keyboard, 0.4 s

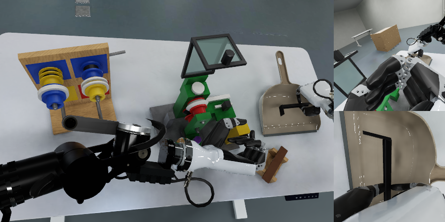R 597 692 372, -4 98 17, -18 -17 97, 4, tips -32 107 190, -38 140 212, -44 110 161, -64 116 153, -85 122 146. L 252 447 176, 60 19 77, 70 33 -63, 21, tips 40 111 193, 43 168 205, 46 120 151, 68 124 144, 89 128 137. Camera 762, 16 90 40, 98 -18 0

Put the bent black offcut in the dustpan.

R> f1 s1 x4 L> z5
